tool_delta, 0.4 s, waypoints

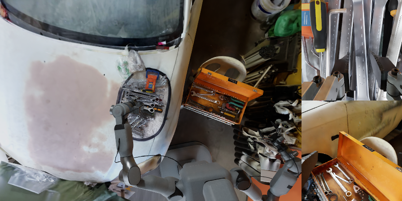R 757 1360 -91, -49 26 83, 86 1 51, 100. L -83 1418 80, 27 92 29, -10 33 -94, 26. Camera 1492, 0 100 5, 100 0 0

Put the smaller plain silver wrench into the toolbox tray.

L500503511499500500499
